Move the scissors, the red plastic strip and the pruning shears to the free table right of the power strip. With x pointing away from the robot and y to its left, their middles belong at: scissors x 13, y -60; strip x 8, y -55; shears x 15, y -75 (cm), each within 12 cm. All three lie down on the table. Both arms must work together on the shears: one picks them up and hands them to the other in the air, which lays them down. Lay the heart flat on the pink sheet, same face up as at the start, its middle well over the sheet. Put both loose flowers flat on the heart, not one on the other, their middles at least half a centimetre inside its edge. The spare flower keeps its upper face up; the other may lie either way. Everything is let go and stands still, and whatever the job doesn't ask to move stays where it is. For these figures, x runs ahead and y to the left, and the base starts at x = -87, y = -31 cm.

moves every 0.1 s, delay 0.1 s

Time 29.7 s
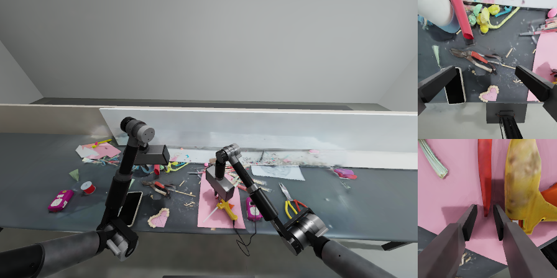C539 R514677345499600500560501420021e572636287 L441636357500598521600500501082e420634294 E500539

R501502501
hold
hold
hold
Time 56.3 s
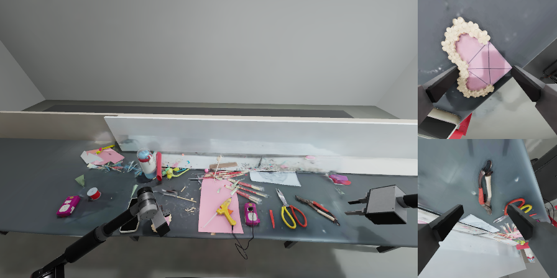C539 R656660327471590531427500432060e648640235 L443691321500600500560500420070e376647271 E500539

L500500500500500500495
L500500500500500500506
hold
hold
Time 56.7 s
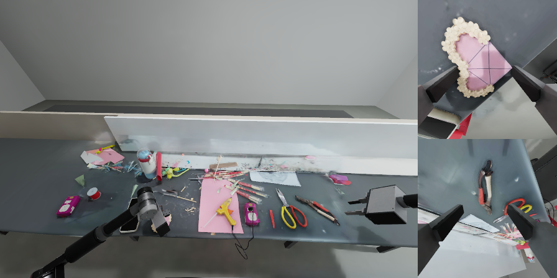C539 R656660327471590531427500432060e648640235 L443691321500600500560500420070e376647271 E500539

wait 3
L500493500
L500486500
L505475503500506500500
L509466505500511500500
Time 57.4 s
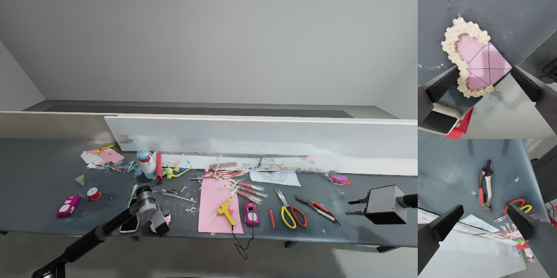C539 R656660327471590531427500432060e648640235 L443686320500600499558500418070e379646273 E500539

L518471512501512499500e524496520
L526479515501514499500e531496520
L539488521500515500500
L549495526500517500500
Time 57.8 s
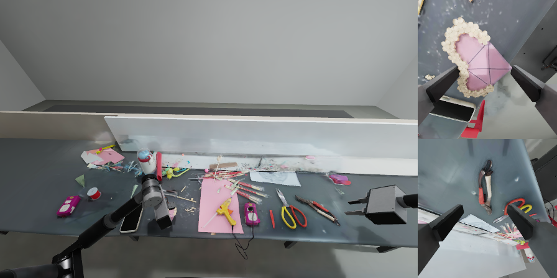C539 R655660327471590531427500432060e648640235 L454677326500600500539500408070e390643283 E500539

L553497528501518500500
L554497530501518500500e547483526
L554499530500519500500e550481523
L556499528500519500500
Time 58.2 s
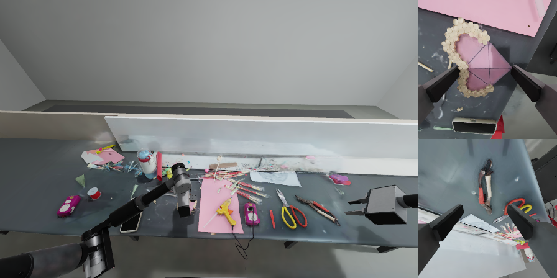C539 R656660327471590531427500432060e648640235 L478677338500600500510500401070e407635296 E500539

L551498527500517501500
L548498525500516500500
L537506520501513500500
L528515515501509500500e527487504
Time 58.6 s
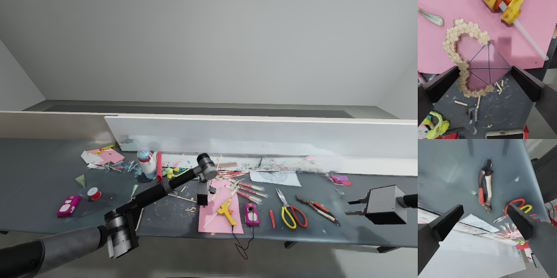C539 R656660327471590532427500432060e648640235 L498678349501600500486500401070e422626304 E500539

L518522509500505500500e519496497
L511526504
L504520501
L501512500
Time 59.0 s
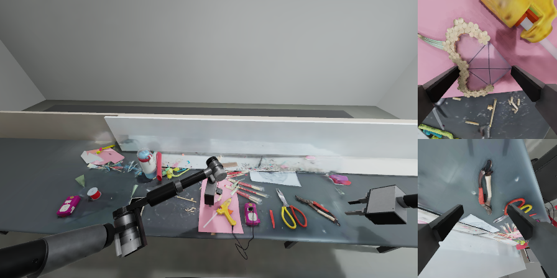C539 R656660327471590531427500432060e648640235 L503688352500600500482500402070e428624304 E500539

L500508500
L500506500
L500503500
Le504502496
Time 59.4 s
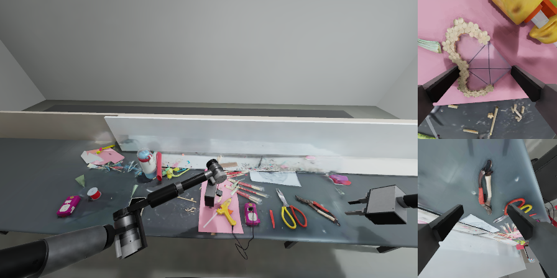C539 R656660327471590531427500432060e648640235 L503690352500600500482500402070e429624303 E500539

Le504502496
hold
hold
hold
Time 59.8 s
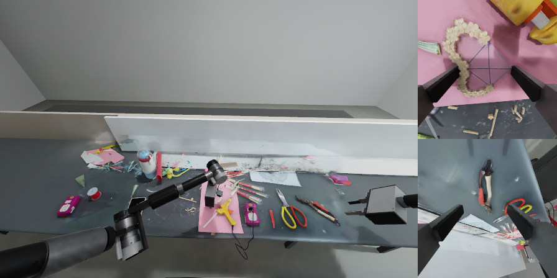C539 R656660327471590531427500432060e648640235 L503690352500600500481500402070e429625303 E500539

L500498500500500500514
L500498500500500500513
L500497500
L500496500
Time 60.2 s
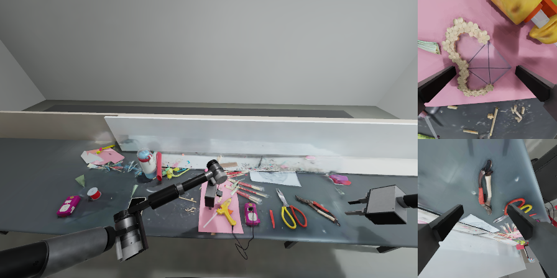C539 R656660327471590531427500432060e648640235 L503690352500600500481500402082e430625303 E500539

L500487500500496500500
L500478500500493500500
L496479501500484500500
L491482502500474500500
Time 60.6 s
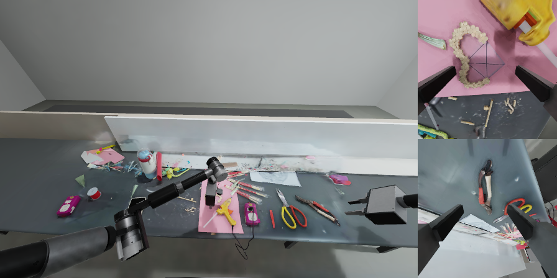C539 R656660327471590531427500432060e648640235 L502685351500600500491500400082e430625302 E500539

L488489502500470500500
L485494502500469500500
L481497502500470499500e487507497
L479499502500469499500e482507499
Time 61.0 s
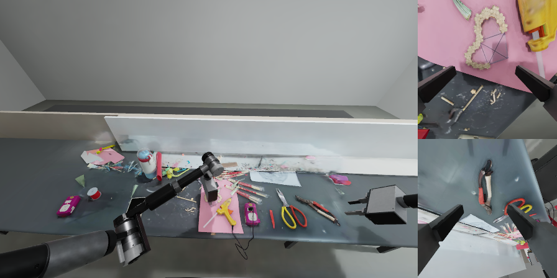C539 R656660327471590531427500432060e648640235 L496679353501600500542500409082e429628299 E500539

L476500503500469500500
L476500503500469500500
L477500502500469500500
L478500502499470500500e484505498
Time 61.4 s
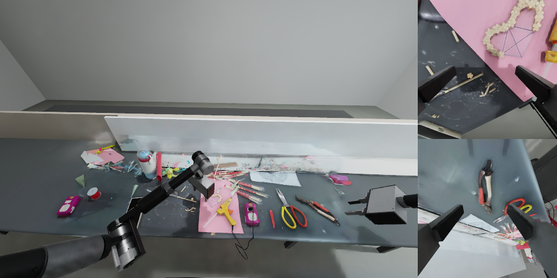C539 R656660327471590531427500432060e648640235 L486680354500600501579501439082e423632297 E500539

L482502501499473500500e483503502
L484503502500475500500
L487508502500483500500
L489512501500491500500e485503500
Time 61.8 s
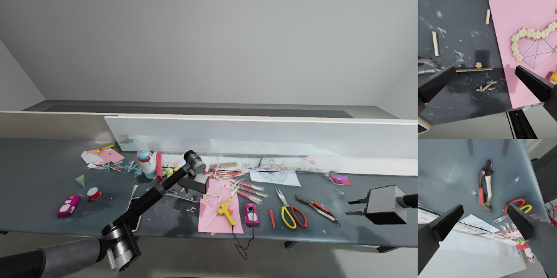C539 R656660327471590531427500432060e648640235 L479681355500600500596500471082e419634296 E500539

L493511500500496500500e483500505
L494510501
L498505501
hold
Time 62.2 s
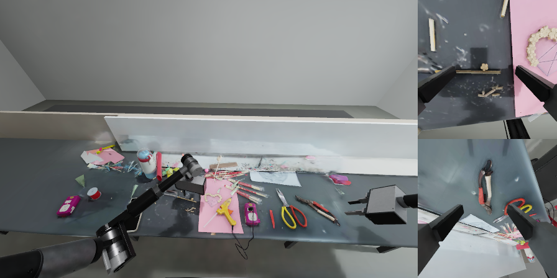C539 R656660327471590531427500432060e648640235 L476686355500600500597500475082e415635296 E500539

hold
hold
L500501500500500500460
L499503501500500500460
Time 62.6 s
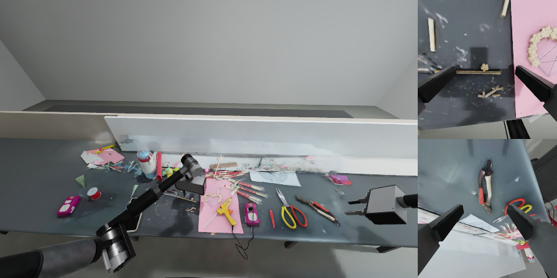C539 R656660327471590531427500432060e648640235 L476686355500600500597500475070e415635296 E500539

L499503502500500500462
L500502501500500500473e491495508
L500502501500500500492e489494509
L498503502
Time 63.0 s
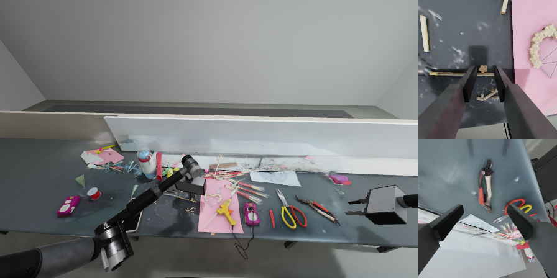C539 R656660327471590531427500432060e648640235 L477688355501600500597499475022e414634297 E500539

L499503501
L500503500
L500504500
L499504500e494497504
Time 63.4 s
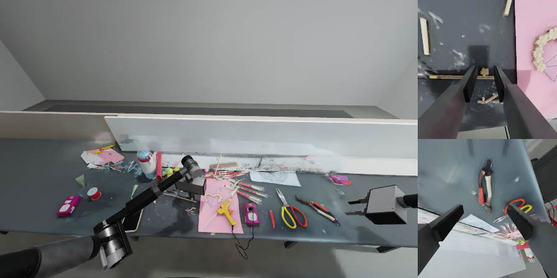C539 R656660327471590531427500432060e648640235 L476689356501600500597500475021e412634298 E500539

L500502500e494496505
L499502501
L500503500
L499503500
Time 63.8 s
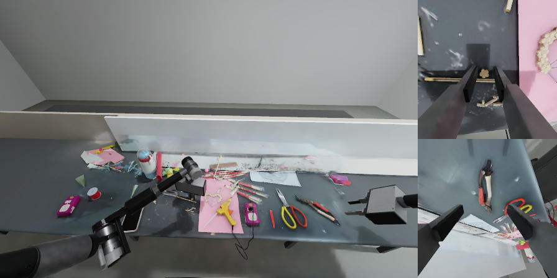C539 R656660327471590531427500432060e648640235 L477691356501600500597499475021e411633299 E500539

L499503500
L500503500
L500500500
L500500500
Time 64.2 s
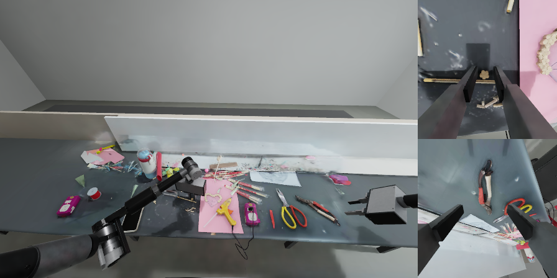C539 R656660327471590531427500432060e648640235 L476691356501600500597499475021e411633299 E500539

L500500500
L500499499
L500498499
L499497499
L500499499
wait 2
L500499500500500500480
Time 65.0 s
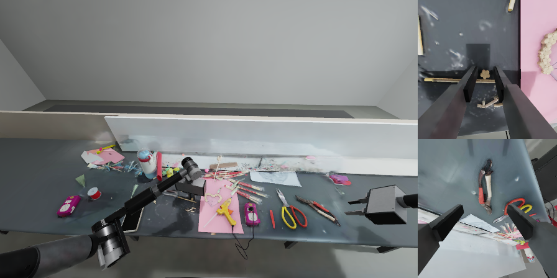C539 R656660327471590531427500432060e648640235 L476691356501600500597500475021e411633298 E500539

L500499500500500500479
L500500500500500500491
L500500500500500500491
L500499500500500500491
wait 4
L500493500
L500487500
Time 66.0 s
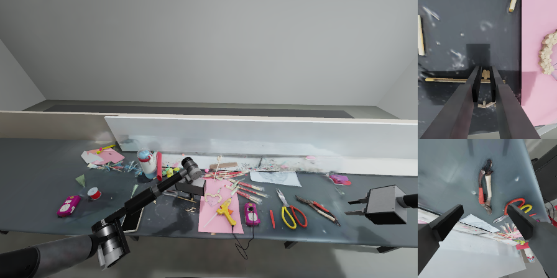C539 R656660327471590531427500432060e648640235 L476690355500600500597500475010e411633299 E500539

L504480500
L508476499500498500491
L522482496
L534489493500497500491
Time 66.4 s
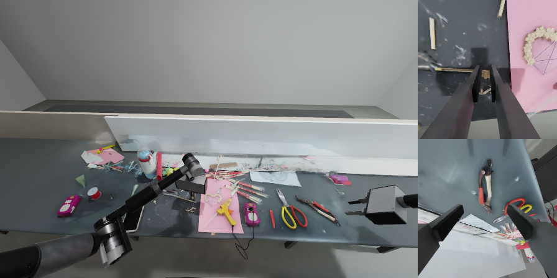C539 R656660327471590531427500432060e648640235 L480683354500600500597500477010e415631300 E500539

L543495490500497500491
L548498488500498499491e532488502
L539503490500498500491e524490502
L529507493501498500491
